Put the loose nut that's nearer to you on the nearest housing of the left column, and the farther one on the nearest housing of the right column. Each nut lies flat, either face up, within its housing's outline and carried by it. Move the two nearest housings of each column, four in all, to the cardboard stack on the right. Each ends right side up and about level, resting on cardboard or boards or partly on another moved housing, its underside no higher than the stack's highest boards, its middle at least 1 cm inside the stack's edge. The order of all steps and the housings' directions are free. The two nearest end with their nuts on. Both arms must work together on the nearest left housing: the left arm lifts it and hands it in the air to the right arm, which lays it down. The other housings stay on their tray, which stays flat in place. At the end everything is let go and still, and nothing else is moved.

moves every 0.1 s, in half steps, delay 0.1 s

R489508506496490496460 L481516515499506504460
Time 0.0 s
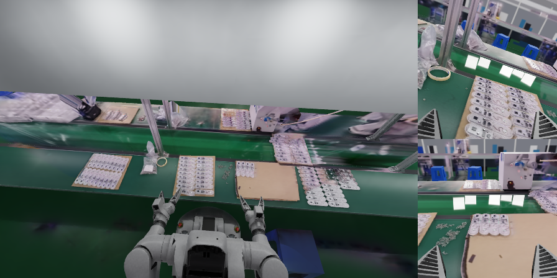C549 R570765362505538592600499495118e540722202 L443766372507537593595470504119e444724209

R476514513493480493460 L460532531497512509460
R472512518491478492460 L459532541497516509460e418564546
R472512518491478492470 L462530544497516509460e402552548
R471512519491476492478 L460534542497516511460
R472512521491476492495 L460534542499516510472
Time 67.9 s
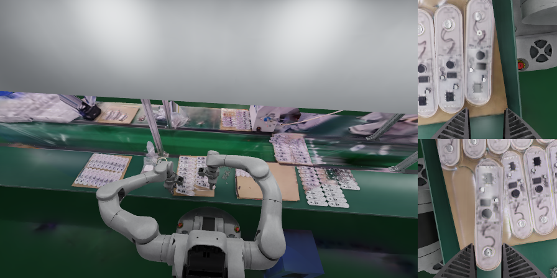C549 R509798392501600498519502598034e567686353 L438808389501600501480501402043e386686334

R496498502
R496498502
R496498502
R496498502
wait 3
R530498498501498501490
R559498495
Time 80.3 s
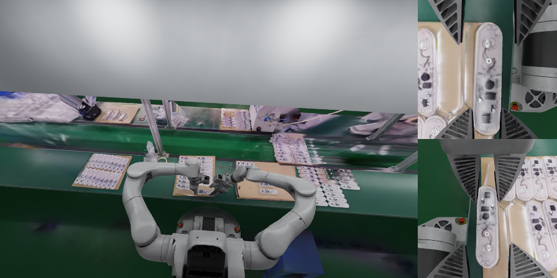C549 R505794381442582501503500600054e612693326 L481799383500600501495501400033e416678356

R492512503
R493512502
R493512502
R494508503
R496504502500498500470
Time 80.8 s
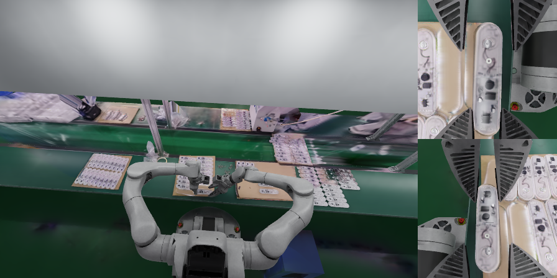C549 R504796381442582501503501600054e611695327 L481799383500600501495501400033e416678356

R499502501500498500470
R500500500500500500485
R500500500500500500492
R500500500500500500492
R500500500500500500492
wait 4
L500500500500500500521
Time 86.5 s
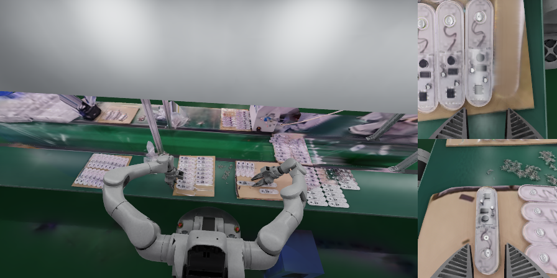C549 R586802402442581502504500600043e608711326 L437808399500600500482500402048e397672344

hold
hold
hold
R487472499500500500513 L500500497
R476446496500500500513 L498500496
R485448505501502501508 L498498496
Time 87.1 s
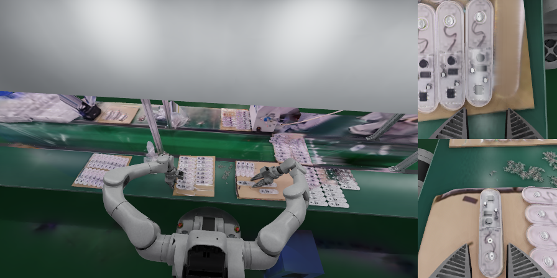C549 R584800401442582501503501600051e610707324 L438808399500600500482500402048e397672344

R468470505 L497504497
R446494493 L496508499
R433490492 L497512497
R432490493 L498512496
R430492492500498497500 L500510497
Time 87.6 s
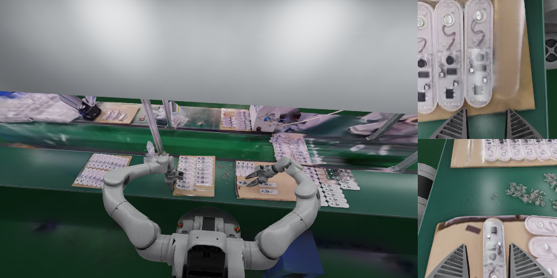C549 R572795400441581502503500600054e616694320 L437809399500600500482501402048e397672344

R435494491 L500506497
R433494492 L504504496
R433496489 L511502494
R436496489 L513502493
R435498491 L507502481500496500500
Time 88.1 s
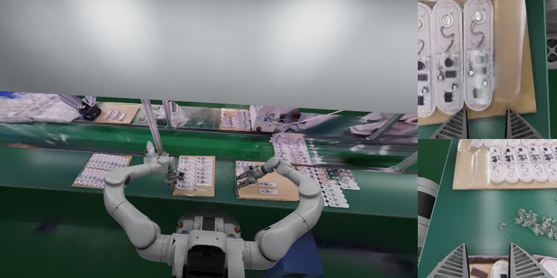C549 R554793398442581502503500600054e617688320 L438810398500600501482501402048e397673345

R432498491e497502506 L501500470500492500500
R432498488e497504506 L495500465499492499500
R434502485 L495500479499492499500
R432502488500498500500 L497500489499492499500
R428494492 L500498494500492500500
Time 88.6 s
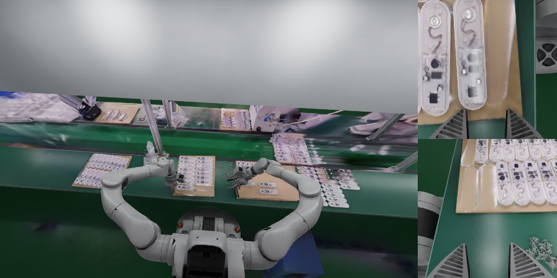C549 R537793395442582501502500600054e616687322 L438810394501600501487501401048e395673343

R429494491 L507500501499492501500
R428494492 L513500510499494501500
R429494494 L515500514499494501500
R429496491e481510523 L521502504499494499500
R428498489e479514525 L527504495499494499500
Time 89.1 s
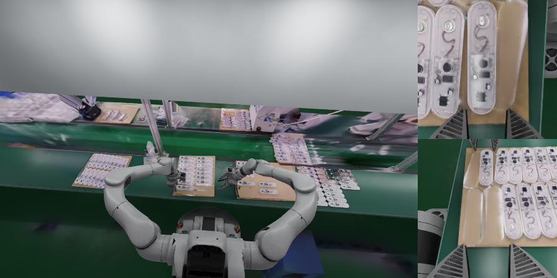C549 R518791393441581502502499600054e612686327 L441810396500600501492501400048e398673345

R433506484 L527504489499494501500
R452504487 L529504489499494501500
R469502492 L531504488
R486502498 L518504490
R493500499 L508506491
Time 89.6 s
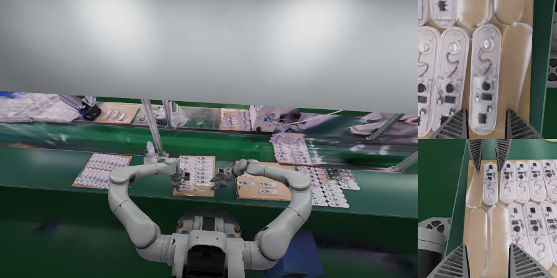C549 R506791391442581501501500600054e608687332 L448810396500600501496501400048e401675348

L503504494499498499476e497510500
L500502494499498499476e496510499
L494504492499498501491
L497502492499498501492
L497502492499498501492
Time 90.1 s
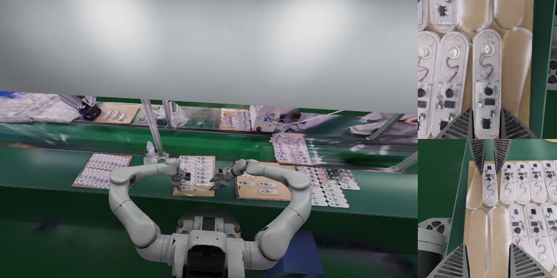C549 R506791391442581501501500600054e608687332 L449810396501600502496502400033e401675348

L498502493497500500492
L498476493
L500450492
L528440502
L551446501
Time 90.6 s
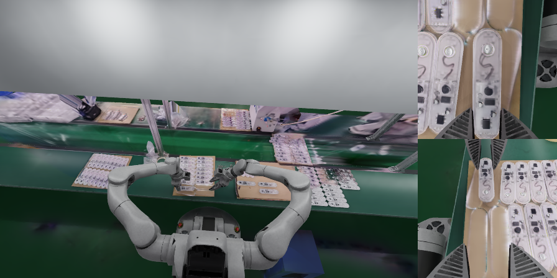C549 R506791391442581501502500600054e608687332 L449805393501600500497500400033e401673347

L554460498
L559478498
L571492498
L571500495
L542502496
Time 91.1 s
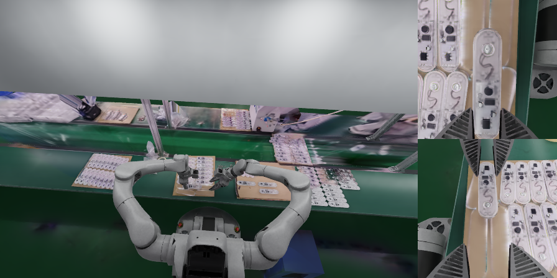C549 R506791391442581501502500600054e608687332 L464799393501600500497500400033e408671352

L534502496
L537500499
L538500497
L532500498
L525500499
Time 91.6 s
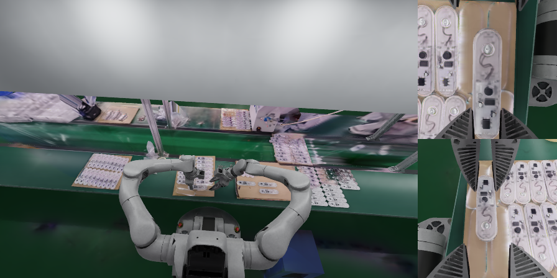C549 R506791391442581501502500600054e608687332 L473799392501600500496500400033e415673355

L521498501
L518498501e521488506
L516498501e520484505
L516492509
L513494507
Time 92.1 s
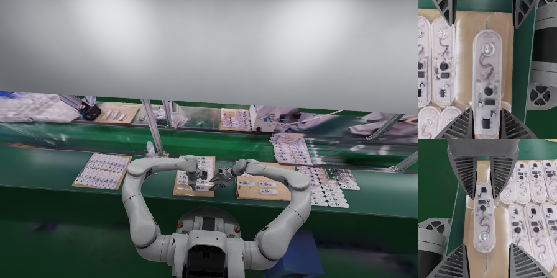C549 R506791391442581501502500600054e608687332 L477799391500600500497500400033e419672357

L511496503
L514496502
L510498501e516486504
L504498501e513486501
L506492511
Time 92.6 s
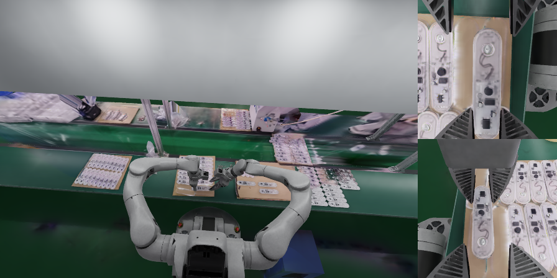C549 R506791391442581501502500600054e608687332 L479800391500600499497499400033e421671357

L506494508
L506496505
L506496505
L504496504
L501498501
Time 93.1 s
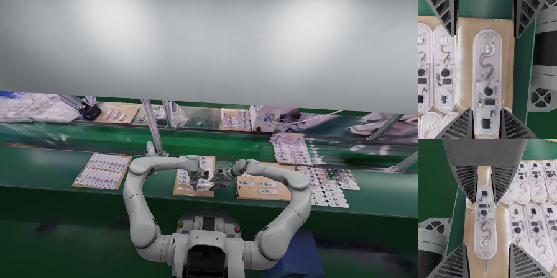C549 R506791391442581501502500600054e608687332 L480799392500600500497500400033e422670357

hold
hold
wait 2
R493510499
R487518499
R486520498499502499500
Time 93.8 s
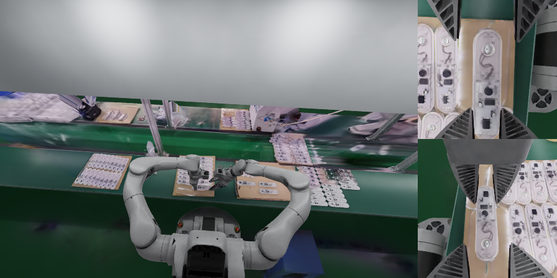C549 R505792391442581501501500600054e607687332 L480799392501600500497500400033e422670357

R489516500
R493512499
R494510500
R493510502500502500500
R494512503
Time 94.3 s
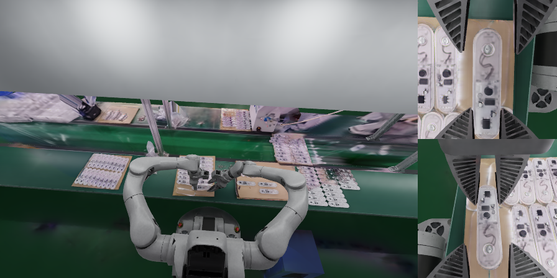C549 R502795390442582501502500600054e606689334 L480799392501600500497500400033e422670357

R496510502
R499506501
R499502501
R500500503500502500470
R500500503500502500470
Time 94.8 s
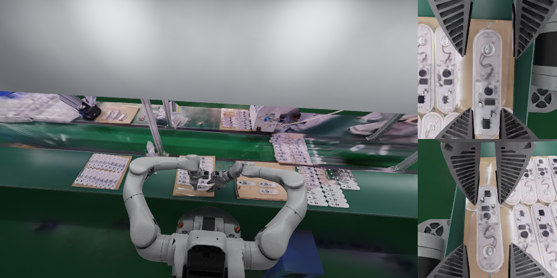C549 R501797390442582502503500600047e605690335 L480799392501600500497500400033e422670357

R501500501500502500486
R500500500500500500492
R500500500500500500492
R500500500500500500492
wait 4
L501500501501500501521
L501500501501500501521
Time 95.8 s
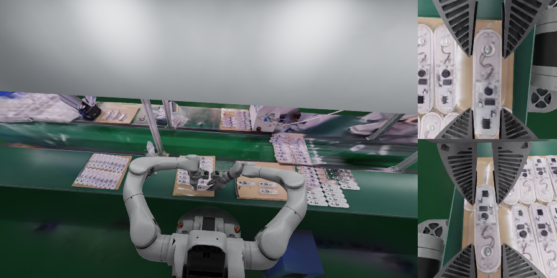C549 R501797390443582502504500600034e605690335 L480799392501600500497500400036e422670357

L500500500500500500515
hold
hold
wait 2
R531500499 L479490499
R561500497 L458480501
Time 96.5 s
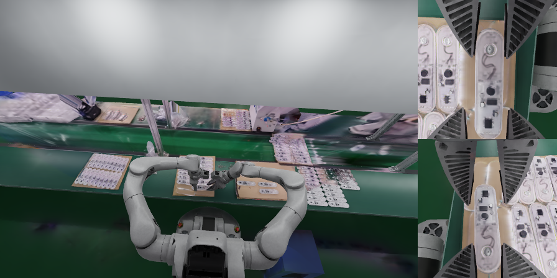C549 R502797390442582502504500600034e606690334 L479799392500600500497500400052e421669357

R574498498 L449472510
R571496501 L442476512
R574496501 L434480509
R575496502e533514457 L432482508
R575496502e530516457 L432482510
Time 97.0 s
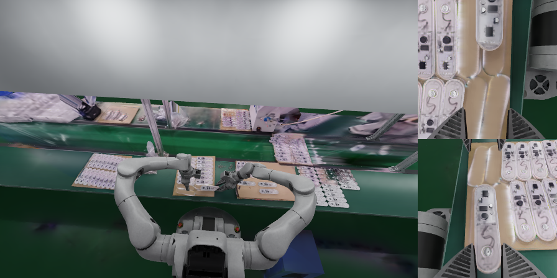C549 R519797389443582501503501600034e613690326 L465795391500600500496500400052e411665352

R575500499 L430482510e455476466
R575502499 L432480510
R576500501 L435478513
R578498499 L431480512
R575498499 L432482510
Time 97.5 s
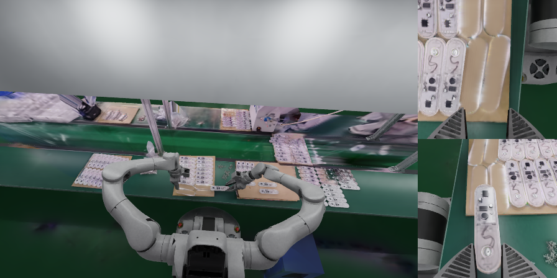C549 R537797389442582501504501600034e619692317 L446792392500600500496500400052e400661343

R575498499e515516467 L434480509
R576500498e512518470 L431482509
R575504496 L432482510
R574502498 L432482510
R575500499 L430482510
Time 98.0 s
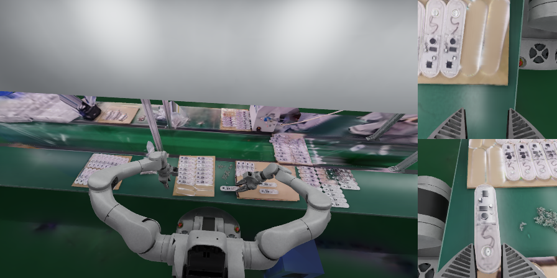C549 R555796388442582502504501600034e622694310 L429790392500600500496500400052e390660334

R574500498 L432482510
R575500496500498500490 L444484510
R576500498 L455486510
R572500499 L461488507
R540500499 L478492506e503484494
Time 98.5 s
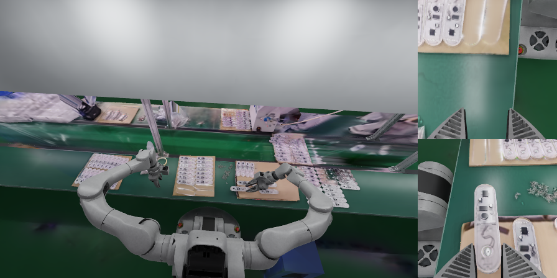C549 R574796388442582501503501600034e623696307 L414787393500600500496500400052e384660326

R531506499 L493496504e510476504
R537508499 L500486517
R541510497 L502488513
R531508496 L503496506
R524508498 L502498504e513480507
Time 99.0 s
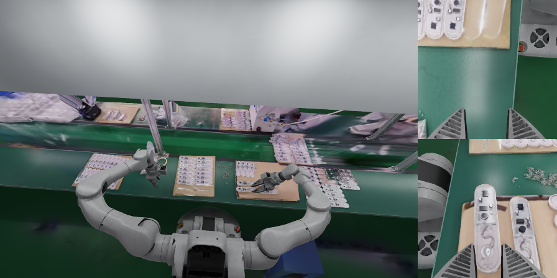C549 R584798387443582501503501600034e622698308 L412786394500600500496500400052e385658326

R511504500 Le516476509
R503508500 L499490513
R500510500
R500512500 L498502496
R499512501 L498502496
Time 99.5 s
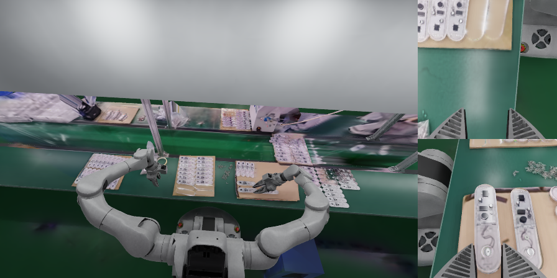C549 R586800387443582501503501600034e621700309 L413786394500600501496501400052e387655326

R497512503 Le513482507
R499510501e497494509 Le513482507
R500508503e497494509 L499494507
R502500507503498500514
R500498506503498500512 L500502497
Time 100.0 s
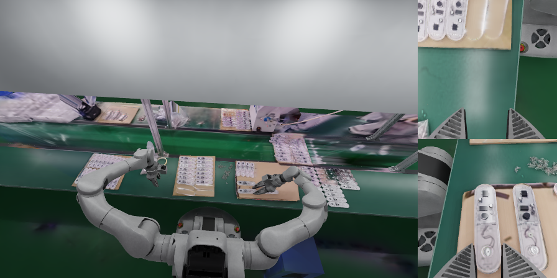C549 R586803387442582501503501600035e621700310 L413786394500600501496501400052e388653327

R499500501503500500509
hold
hold
R506502497
R504502498
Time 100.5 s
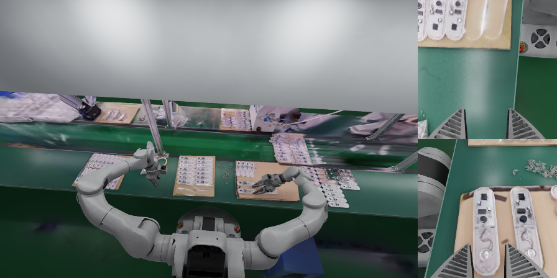C549 R586802388442581502503500600043e621700310 L412786394500600501497501400052e388653327

R503502500
hold
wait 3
R506466500499498499500
R511432500498498496500
R537432507501502490516
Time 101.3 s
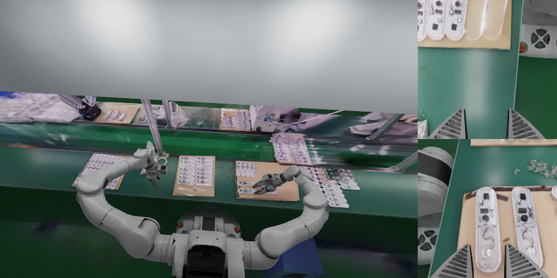C549 R587799387443582501502500600043e621699310 L412786394500600501497501400052e388653327

R557448510500502486516
R561462508500502486509
R563466510500502483516
R568468507500502483515
R565466509500502483509
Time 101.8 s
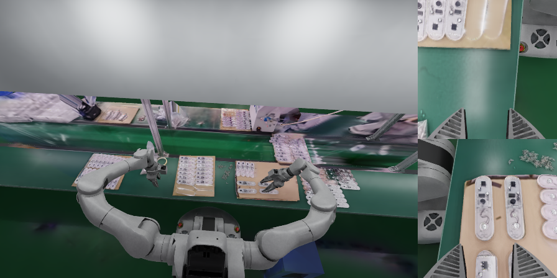C549 R600788388454589501502500600066e623692308 L412786394500600501497501400052e388653327

R562472507498502484516
R551474507498502487515
R543480504500502489509e497472509
R534484505500502492500e499472507
R522472518503500494500
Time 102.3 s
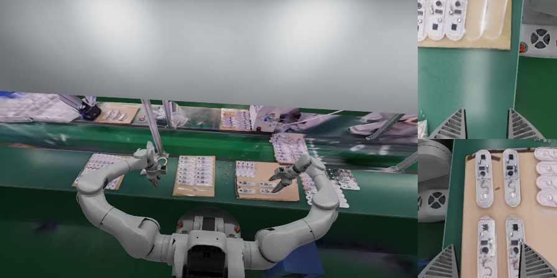C549 R614784388465594499503502600083e623687309 L412786394500600501497501400052e388653327

R516480512501498496500
R511492503
R510494501500500497506
R508494500500500497506e500482500
R508494500e499480501
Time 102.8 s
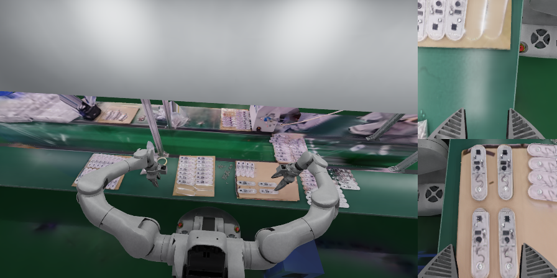C549 R618781389468595499503502600086e622685310 L412786394500600501497501400052e388653327

R507484513503500497500
R507488510
R507492504500500497500
R506496500
R503498500
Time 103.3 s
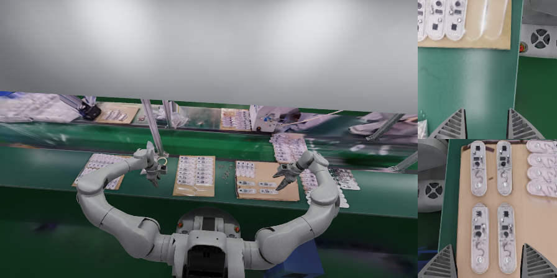C549 R620780390470595500503501600087e622682311 L412786394500600501497501400052e388653327

hold
hold
hold
hold
hold
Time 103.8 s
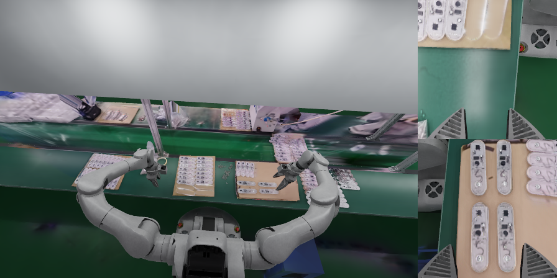C549 R620779390471596500502501600087e622682311 L412786394500600501497501400052e388653327

hold
hold
hold
hold
hold
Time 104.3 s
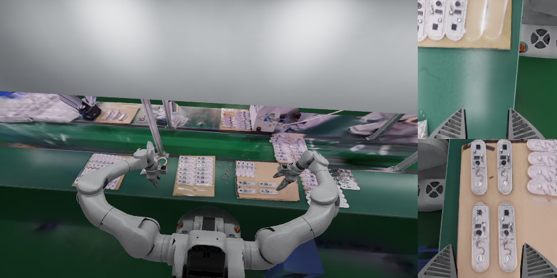C549 R621780390471596500503501600087e622682311 L412786394500600501497501400052e388653327

hold
hold
hold
hold
hold
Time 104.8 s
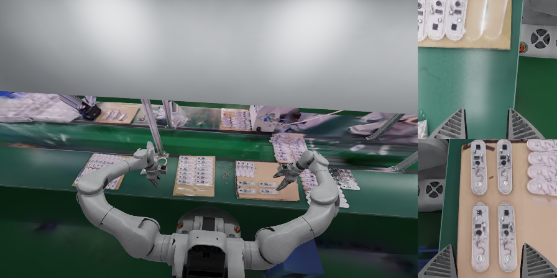C549 R620779390471596500503501600087e622682311 L412786394500600501497501400052e388653327

done
